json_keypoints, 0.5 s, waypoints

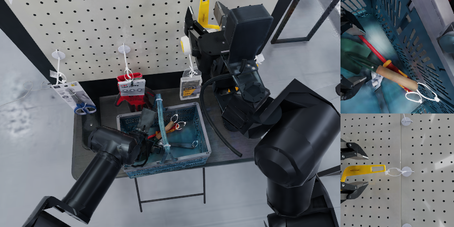R 571 -135 582, 100 10 -1, 10 -100 0, 49. L 506 32 22, 30 -15 -94, -46 -89 0, 85. Camera 213 -21 920, 42 -6 -91, -13 -99 0
{"right": {"points": [452.0, -146.8, 583.6, 568.1, -100.9, 582.7, 574.8, -169.2, 582.3]}, "left": {"points": [469.5, 50.1, 135.4, 481.1, -15.1, 22.3, 530.0, 78.4, 22.6]}}

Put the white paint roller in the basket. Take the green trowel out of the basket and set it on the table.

{"right": {"points": [454.3, -147.2, 583.3, 572.1, -120.5, 583.4, 575.1, -148.3, 583.2]}, "left": {"points": [469.1, 46.4, 133.8, 487.2, -6.4, 20.7, 523.3, 62.2, 21.0]}}
